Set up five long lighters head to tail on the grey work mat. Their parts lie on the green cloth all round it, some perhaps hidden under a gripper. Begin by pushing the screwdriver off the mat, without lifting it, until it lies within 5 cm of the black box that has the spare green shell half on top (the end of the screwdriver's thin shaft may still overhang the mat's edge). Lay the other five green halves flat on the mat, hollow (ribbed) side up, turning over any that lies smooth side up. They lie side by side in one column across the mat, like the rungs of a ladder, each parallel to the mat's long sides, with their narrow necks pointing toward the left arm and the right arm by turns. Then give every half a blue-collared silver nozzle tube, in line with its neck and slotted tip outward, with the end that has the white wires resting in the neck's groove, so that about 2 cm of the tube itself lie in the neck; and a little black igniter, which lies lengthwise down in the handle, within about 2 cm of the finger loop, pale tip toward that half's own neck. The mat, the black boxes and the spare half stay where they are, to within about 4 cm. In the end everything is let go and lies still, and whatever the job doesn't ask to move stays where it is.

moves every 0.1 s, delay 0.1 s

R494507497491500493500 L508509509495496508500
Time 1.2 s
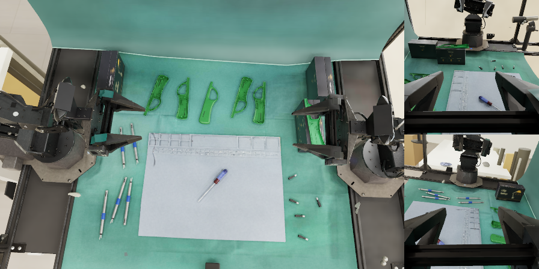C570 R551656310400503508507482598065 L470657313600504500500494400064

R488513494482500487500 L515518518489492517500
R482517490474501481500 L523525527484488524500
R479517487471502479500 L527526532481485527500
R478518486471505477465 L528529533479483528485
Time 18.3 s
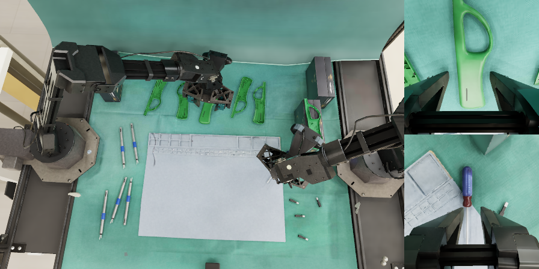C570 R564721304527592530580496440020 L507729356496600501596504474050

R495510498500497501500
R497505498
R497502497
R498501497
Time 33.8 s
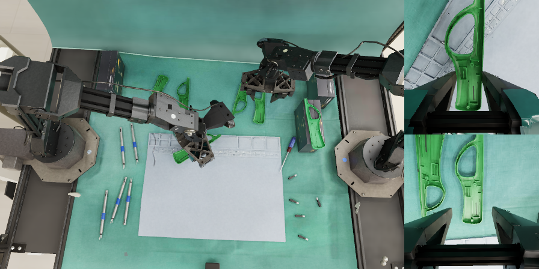C570 R550714356503600500599497489050 L495716311498600503552503415030

L504496418500540499490
L511501429500534499490
L514505440500528499490
L519509460500517499490
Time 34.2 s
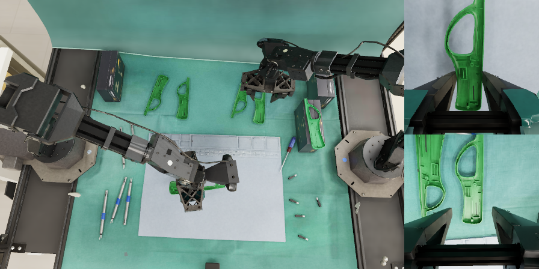C570 R550714356503600500599497489050 L495717284499600503509503400030

L522512474500510499490
L520510484499505499490
L517508490499503499490
L511503492
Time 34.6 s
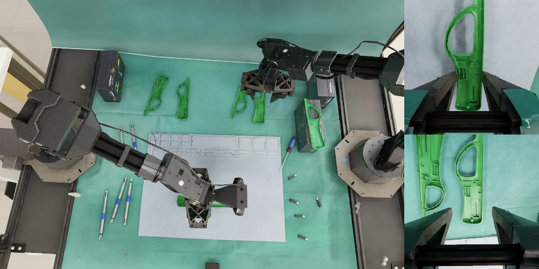C570 R550714356503600500599497489050 L500722276499600504498504400030

L506499494
L503497496
L503496495
L503496495
L503497495
L503497496
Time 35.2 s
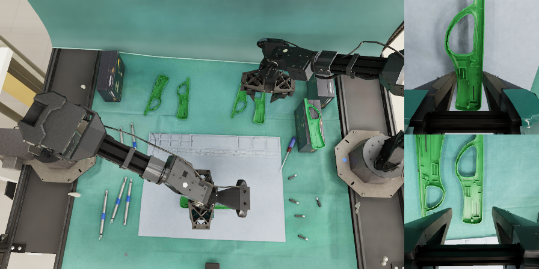C570 R550714356503600500599497489050 L502723275500600503498503400030

L501498497
L500499497
L500500497
hold
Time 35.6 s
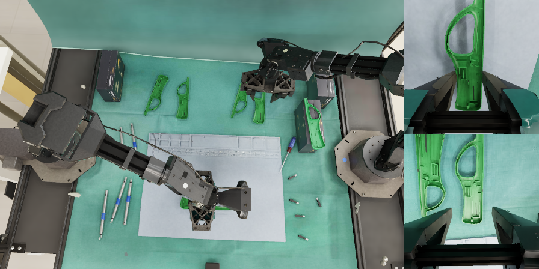C570 R550714356503600500599497489050 L502722274500600503497503400030

hold
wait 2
R500505499 L501502500
R500510498 L503503500
R501519497 L505506499
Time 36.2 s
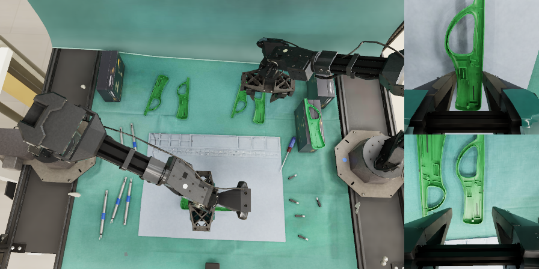C570 R550714356502600501599498489050 L503722274500600503497503400030

R503527495499499499500 L506508498
R504530495 L507509498
R503529495 L507509498
R504524496 L506507499
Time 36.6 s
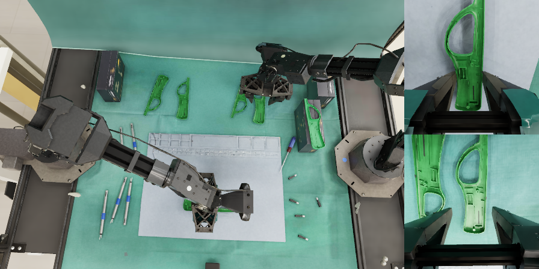C570 R550721356501600501599499489050 L505725273500600503497503400030

R504520495 L504504500
R504515496 L501502500
R504512495
R503509495
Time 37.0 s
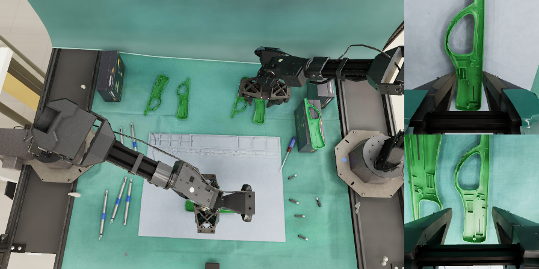C570 R550725356501600501599499489050 L506726273500600503497503400030

R504507496
R504508496
R503507496
R503505497
